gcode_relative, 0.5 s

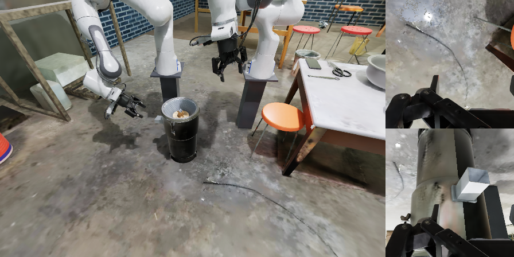R 297 -402 349, -12 72 -68, -99 -10 6, 88. L 398 71 646, 6 26 -96, -50 84 20, 87. Camera 1082 -33 984, -72 -7 -69, -9 100 0

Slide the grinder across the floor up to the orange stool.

T1 G91 G1 X45.1 Y-3.0 Z-10.0 A0.4 B1.6 C8.7 S87.6
T2 G91 G1 X-30.4 Y-112.2 Z-65.7 A-1.1 B-2.9 C12.4 S87.3
